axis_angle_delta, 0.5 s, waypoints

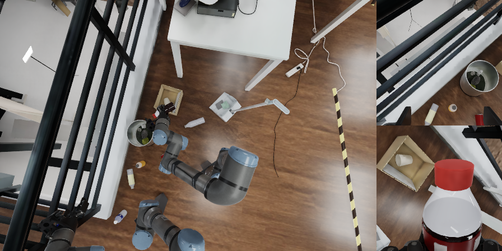R 572 -264 693, 54 -36 -76, 79 -10 60, 53. L 374 338 976, 49 0 -87, 0 -100 0, 88. Camera 302 -260 1837, 8 -6 -99, -58 -82 0

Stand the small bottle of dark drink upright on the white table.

right position: 1.2 -2.1 12.4; rotation: 0.36 -0.54 -0.76 17.8; gripper: 1.3
